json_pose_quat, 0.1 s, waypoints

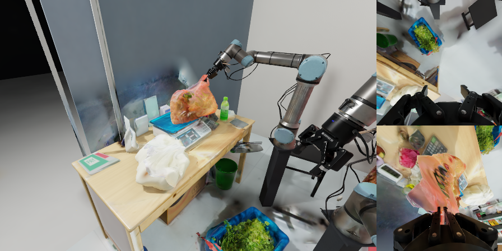R 609 -448 385, 66 15 -74, -19 98 3, 11. L 377 373 345, 46 -1 -89, -1 100 -1, 88. Camera 728 790 706, 0 -88 -48, -100 0 0
{"right": {"position": [0.609, -0.448, 0.385], "rotation": [0.359, -0.082, 0.928, 0.049], "gripper": 0.011}, "left": {"position": [0.377, 0.373, 0.345], "rotation": [0.235, -0.004, 0.972, -0.004], "gripper": 0.088}}

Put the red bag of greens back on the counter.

{"right": {"position": [0.623, -0.444, 0.413], "rotation": [0.365, -0.085, 0.926, 0.042], "gripper": 0.000}}
